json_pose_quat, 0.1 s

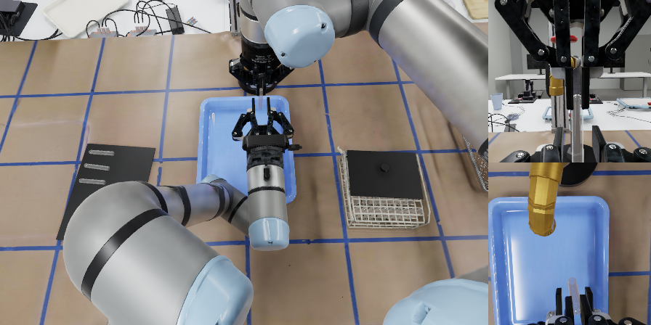R 604 -44 243, 0 0 -100, 1 -100 0, 10. L 593 -45 201, 100 1 0, 1 -100 0, 31. Camera 176 -17 806, 41 2 -91, -2 -100 -3
{"right": {"position": [0.604, -0.044, 0.243], "rotation": [0.000, 1.000, 0.004, 0.000], "gripper": 0.010}, "left": {"position": [0.593, -0.045, 0.201], "rotation": [0.004, -0.709, -0.002, -0.706], "gripper": 0.031}}

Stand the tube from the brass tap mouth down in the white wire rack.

{"right": {"position": [0.604, -0.044, 0.242], "rotation": [-0.001, 1.000, 0.004, 0.000], "gripper": 0.000}, "left": {"position": [0.588, -0.044, 0.201], "rotation": [0.004, -0.708, -0.002, -0.706], "gripper": 0.030}}
